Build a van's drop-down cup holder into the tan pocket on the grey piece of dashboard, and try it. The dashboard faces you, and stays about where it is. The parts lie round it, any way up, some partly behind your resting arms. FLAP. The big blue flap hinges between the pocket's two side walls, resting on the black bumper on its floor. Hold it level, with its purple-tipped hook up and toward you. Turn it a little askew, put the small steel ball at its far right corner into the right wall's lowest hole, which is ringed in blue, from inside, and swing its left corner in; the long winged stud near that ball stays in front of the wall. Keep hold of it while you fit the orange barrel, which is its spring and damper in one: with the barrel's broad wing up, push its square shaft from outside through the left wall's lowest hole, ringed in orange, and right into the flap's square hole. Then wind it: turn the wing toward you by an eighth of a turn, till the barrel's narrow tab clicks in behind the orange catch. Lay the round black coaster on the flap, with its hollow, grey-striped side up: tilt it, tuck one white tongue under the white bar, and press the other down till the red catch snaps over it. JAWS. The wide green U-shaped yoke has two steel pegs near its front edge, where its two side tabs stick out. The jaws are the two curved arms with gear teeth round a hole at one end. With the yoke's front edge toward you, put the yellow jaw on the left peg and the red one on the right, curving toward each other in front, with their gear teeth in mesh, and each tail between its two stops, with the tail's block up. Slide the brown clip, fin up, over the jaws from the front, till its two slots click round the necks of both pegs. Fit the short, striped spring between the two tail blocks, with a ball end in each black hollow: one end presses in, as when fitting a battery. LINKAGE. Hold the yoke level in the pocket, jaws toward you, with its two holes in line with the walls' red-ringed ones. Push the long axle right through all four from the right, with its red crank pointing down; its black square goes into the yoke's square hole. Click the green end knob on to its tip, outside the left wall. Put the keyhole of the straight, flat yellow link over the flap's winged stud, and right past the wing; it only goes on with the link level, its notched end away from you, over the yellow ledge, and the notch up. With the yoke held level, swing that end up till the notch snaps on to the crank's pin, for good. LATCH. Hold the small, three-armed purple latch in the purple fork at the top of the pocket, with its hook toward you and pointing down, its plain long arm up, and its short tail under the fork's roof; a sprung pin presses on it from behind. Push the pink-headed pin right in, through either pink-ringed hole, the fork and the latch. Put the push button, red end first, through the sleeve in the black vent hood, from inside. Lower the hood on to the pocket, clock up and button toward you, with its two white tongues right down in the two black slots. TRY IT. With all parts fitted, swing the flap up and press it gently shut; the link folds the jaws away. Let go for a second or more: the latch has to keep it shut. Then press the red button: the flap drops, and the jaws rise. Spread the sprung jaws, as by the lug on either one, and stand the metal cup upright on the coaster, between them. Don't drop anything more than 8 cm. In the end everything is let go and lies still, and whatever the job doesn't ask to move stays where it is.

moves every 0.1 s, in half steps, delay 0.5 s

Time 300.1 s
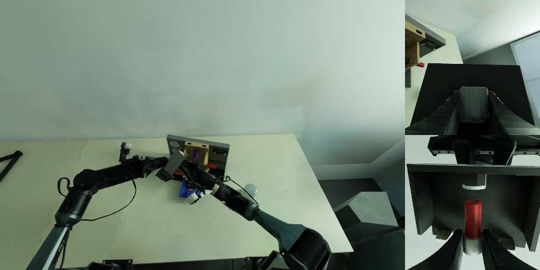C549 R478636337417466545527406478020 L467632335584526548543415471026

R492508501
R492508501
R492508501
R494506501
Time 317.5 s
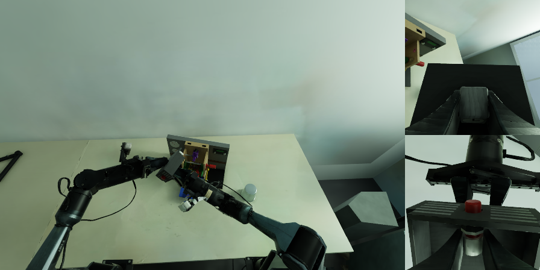C549 R471636329415464539529407476020 L468632335584526548543414471026

R496500496
R496500496
R496500496
R496500496
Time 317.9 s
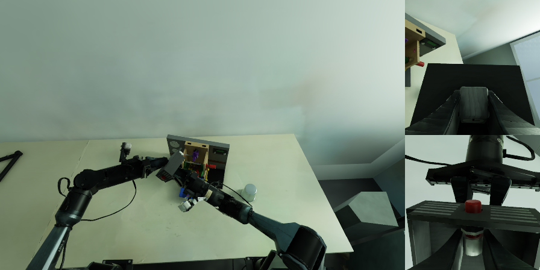C549 R471635329415464539529407476020 L468632335584526548543414471026

R496500496
R496500496502498500514
R496500496502498500514
R496500496502498500511
R505498512 L502504498
R507498513 L502504498
R507498513 L502504498
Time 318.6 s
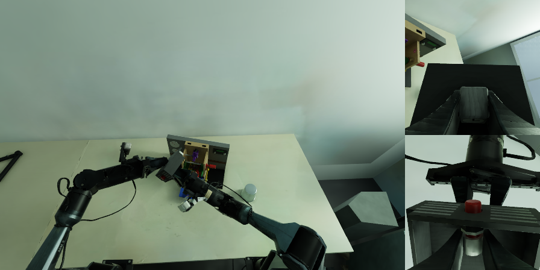C549 R471635329415464539529407476021 L467632335584526548543415470026

R507498511 L502504500
R505498510 L502504500
R505496510
R522504500 L500504500
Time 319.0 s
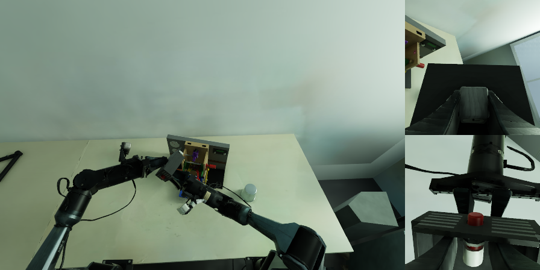C549 R469636326414464536528407476032 L467631335584525548543415470026

R539510492 L502504500
R552510481
R554504476
R548496475
R540496478
R532496481
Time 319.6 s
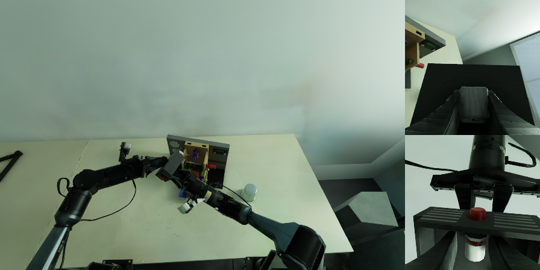C549 R471638327414465538528407476032 L467631335584525548543415470026

R527496485
R521496488
R519496488498500500500
R519498488
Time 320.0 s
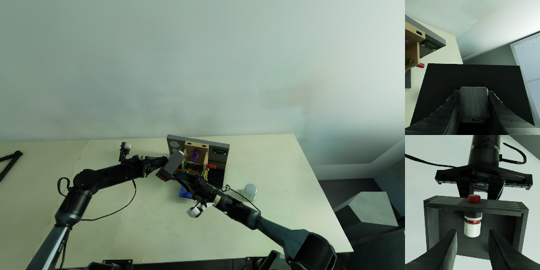C549 R478639325414465538528407475032 L467631335584525548543415470026

R521498488
R519502490
R515502492
R510500495
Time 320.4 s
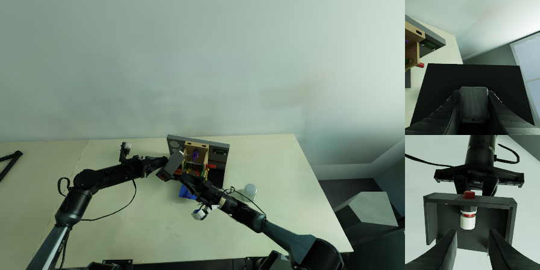C549 R482638323414464537528407475032 L468632335584525548543415470026

R506500497
R506498497
R506498497
R504500496
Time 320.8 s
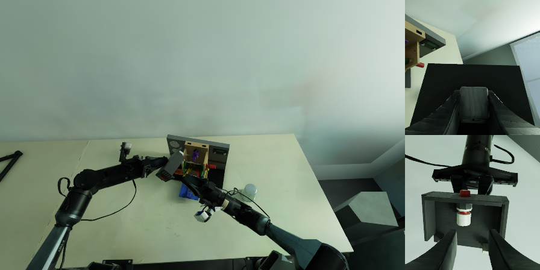C549 R485638322414464537528407475032 L468632335584525548543415470026

R504500498
hold
hold
hold
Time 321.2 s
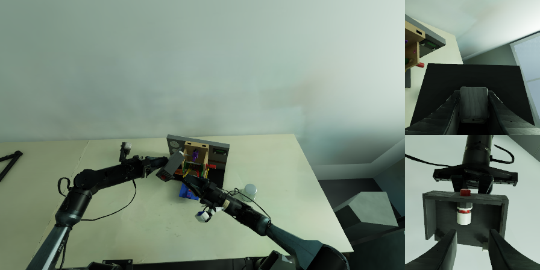C549 R485638321414464537528407475032 L468632335584525548543415470026

hold
hold
hold
hold
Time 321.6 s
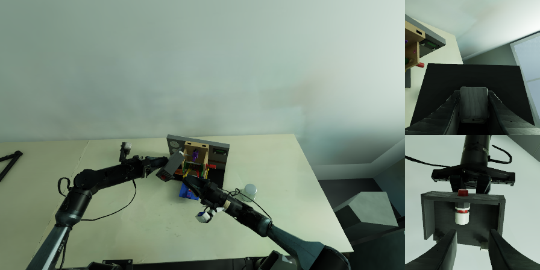C549 R485638321415464537529407476032 L468632335584525548543415470026

R502504504494502503500
R507510507488502503500
R514520517477506508500 L505508510503498506490
R520526522467508513500 L510516519505496512490
R525530528459510516500 L516526535510490521490
R527532529456510519500 L517532548515486529490
R527534529456510519500 L520532556520484534490
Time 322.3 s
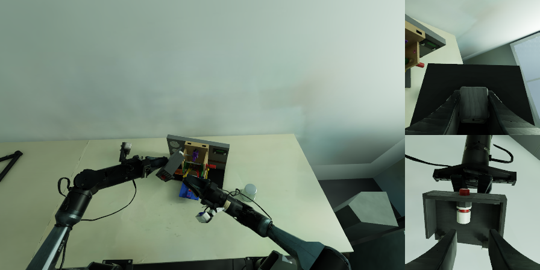C549 R486639321415465538528407477032 L468632335584525548543415470026

R527534527456510521500 L520530558522482534490
R527534527456512521500 L518528558522482534490
R527534527456512523500 L518526558522482534490
R527536529458512522500 L518524558522482534490
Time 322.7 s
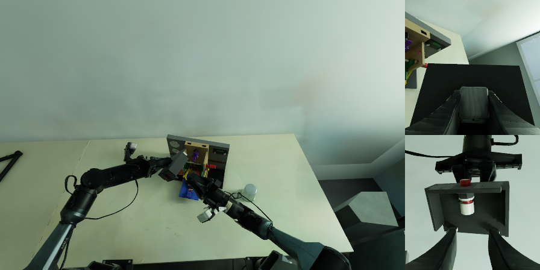C549 R490644326420468551534406495032 L471637339580532550551420469026

R527536529458512524500 L518522560521482532490
R527538527458512524500 L518520560523482532490
R525540528458512524500 L518518560525484532490
R525544530458512524500 L520516560525484532490
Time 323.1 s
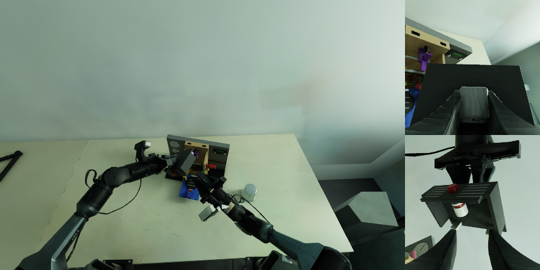C549 R494649330426473562543411513032 L475644346571541558566432467026

R523544530458512526500 L520512560525484532490
R523546530458514526500 L522510560525484530490
R523548530458514526500 L524510560525486530490
R523550530458514526500 L524510558525486532490
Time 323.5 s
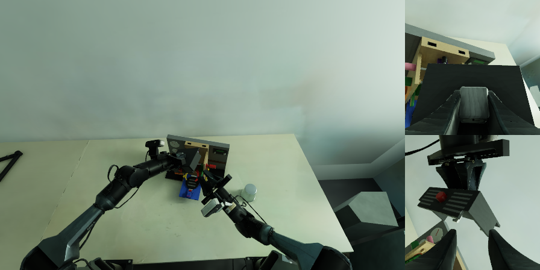C549 R500655335436480574558424530032 L480653355555550567582452469026

R523550530458514526500 L522514556523486532490
R523550530458516526500 L520514554523486532490
R525548532461516528500 L520514554521486532490
R526546534463518530500 L515514547515490525490
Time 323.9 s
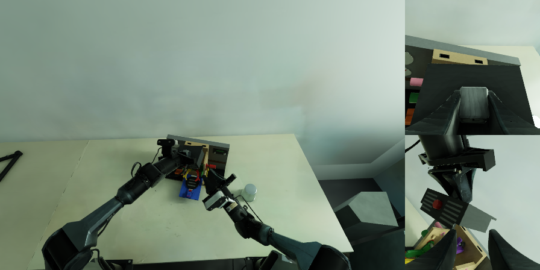C549 R506661340445488583572442539032 L484659364539552576592471473026

R526542534465518530500 L508516537508492519490
R526538536465520530500 L501510526503496512490
R526536536465520532500 L498502518503498506490
R524536536467520532500 L497490512
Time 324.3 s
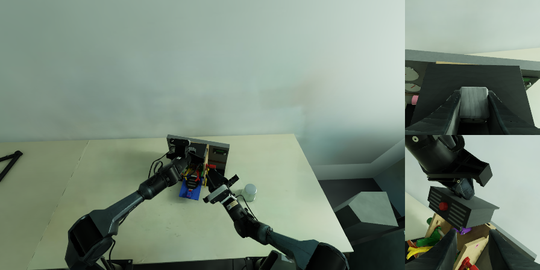C549 R509667344452498588581461544032 L488665372526551582597489477026

R524538534467522532500 L497490508
R515524525478514522500 L497490506
R512522523482514520500 L497490506
R510520523484512518500 L495490507
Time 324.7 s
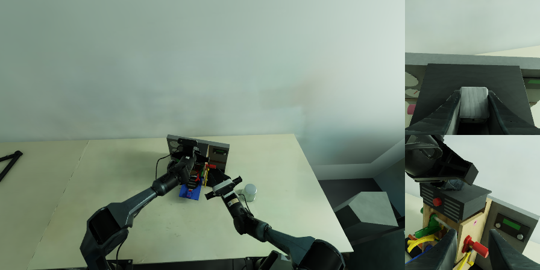C549 R514675348461510592590485540032 L490671377518552584598498480026

R510520523484514518500 L495490507
R508514519487510513500 L496490504
R506512516489508511500 L496490504
R506512516491508509500 L496492504
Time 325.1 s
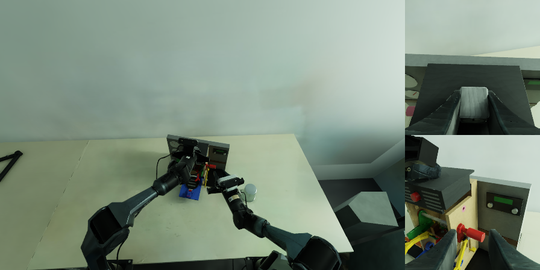C549 R519680352469520593595506531032 L491671377518552584598499480026

R506512516491508509500 L496492502
R506512517491508511500 L496492502
R506512517491508511500 L496494502
R501508514493506507500 L498496500
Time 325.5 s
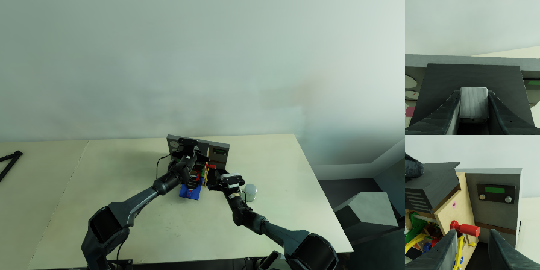C549 R521683354473526593596518523032 L491671377518552584598499480026

R499506512496504504500
R497502510
R497502508
R497498508
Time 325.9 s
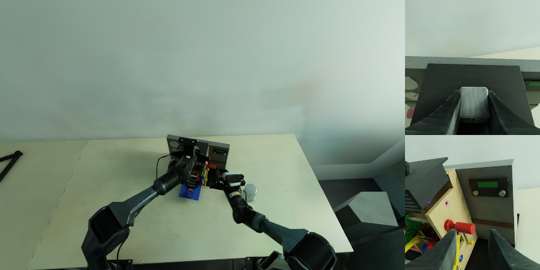C549 R523685356475529593595525518032 L491671377517551584598500480026

R497498508
R497496506
R498498504
hold
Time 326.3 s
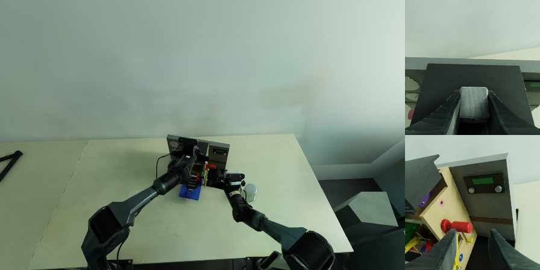C549 R523686356477531592595529514032 L490670378517551584598500480026

hold
hold
hold
hold
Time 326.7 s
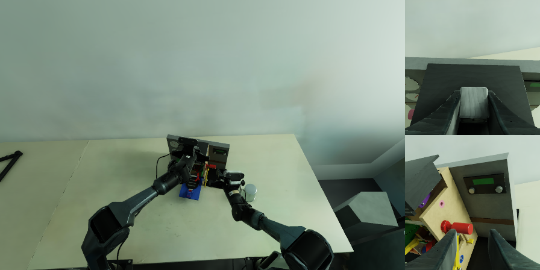C549 R523687357477531592595529514032 L490670378517551584598500480026

hold
hold
L500502504
L503504508496500500490
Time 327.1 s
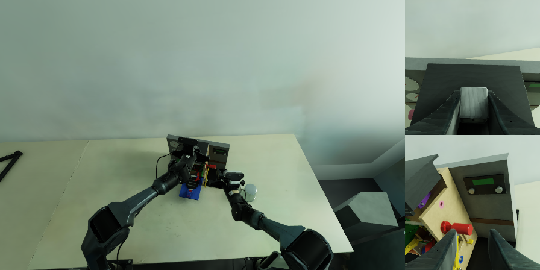C549 R523686357477531592595528514032 L490670378517551584598500480026

L501502508
L501504506
L500510504
L500512504
L500510504
L500510504
L500508504
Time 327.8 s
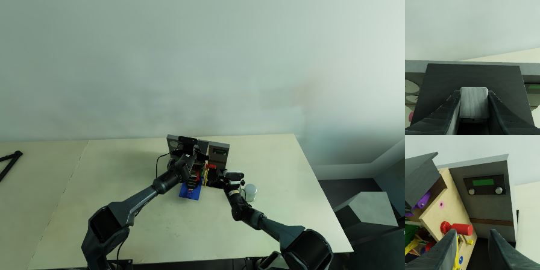C549 R523686357477530592595528514032 L491669378517551584598500480026

L500504502
hold
hold
hold
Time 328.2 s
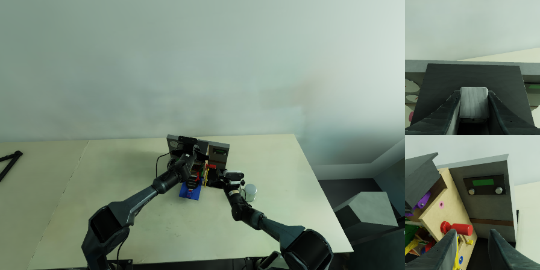C549 R523686357477530592595528514032 L490670378517552584598500480026

L500502502
L502504502
L502506502498500500490
L502508502496500500490
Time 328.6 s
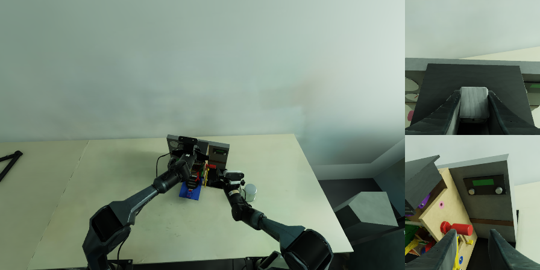C549 R523686357477530592595528514032 L491670379517552583598500480026

L502512502
L500516502496500502490
L500516500
L500522502494500503490
L500526502494500501490
L500528502494500501490
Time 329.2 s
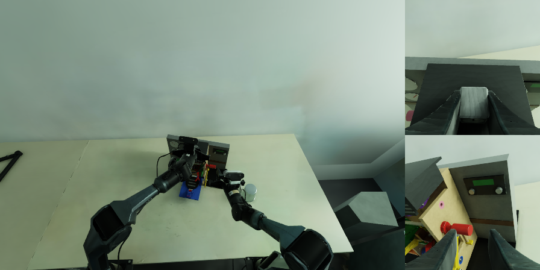C549 R523686357477530592595528514032 L491671379517553583598499480026

L502526500
L500522500
L500522500
L502520500
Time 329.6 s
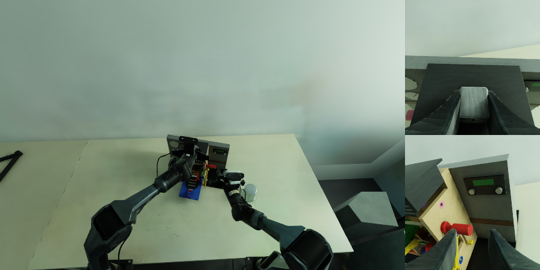C549 R523686357477530592595528514032 L491672379517554582598500480026

L502514500
L502510500
L502510500
L502510500
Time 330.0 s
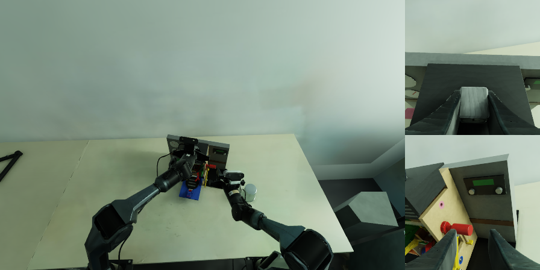C549 R523686357477530592595528514032 L491674379516556581598500480026

L502510500
L500506500
L500504500
L500504500
L500504500
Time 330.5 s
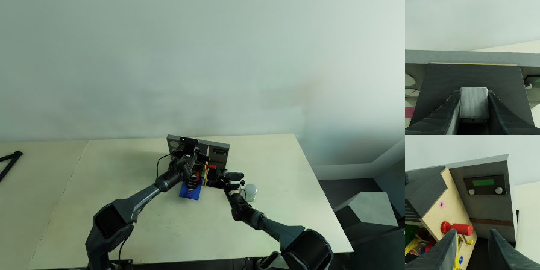C549 R523686357477530592595528514032 L491675379516556581598500480026

L500504500
L500504500
L500504500
L500504500
L500504500
hold
L500504500
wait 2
R506502497498500498540 L500502500498500500514
R514506495496502496540 L500504500498500502513
R527516489489504493538 L500502500498500502510
R541522484485508491519 L500496498
R552530477481510490507 L498482482
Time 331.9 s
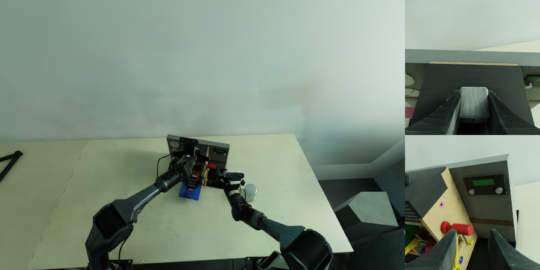C549 R523686357477530592595528514032 L491675379517556581598500480026

R556536474479510488500 L495466468
R553536472479510490500 L484454447498502500500
R551534473479510490500 L479442432496506500500
R540526478483508494500 L482446440498506500500
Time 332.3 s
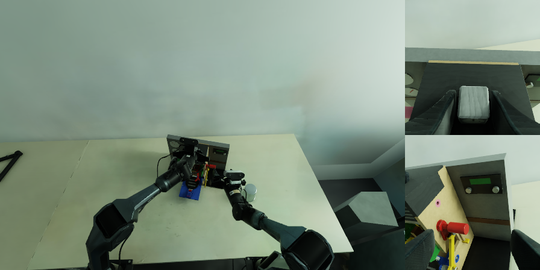C549 R525687357479533592596526513081 L491676379517556581598500480037

R536526478483506494500 L477468434494514499462
R538526476483506494500 L468490427490522497462
R536526476485506493500 L471498431490524497478
R538528476483506494500 L491514437491526491500
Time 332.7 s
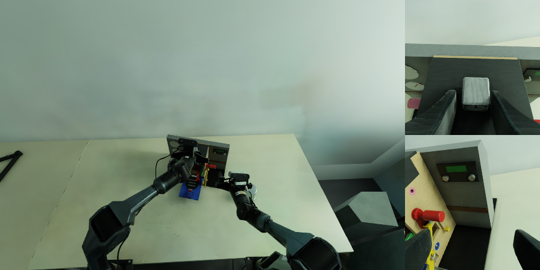C549 R533691355486542590598520506085 L489673375517558580598500480037

R542530474483508494500 L508528443493528489500
R534524476485506495500 L515526454497524490500
R532524477485506495500 L526532463499520488500
R530524477485506495500 L535538468499520486500
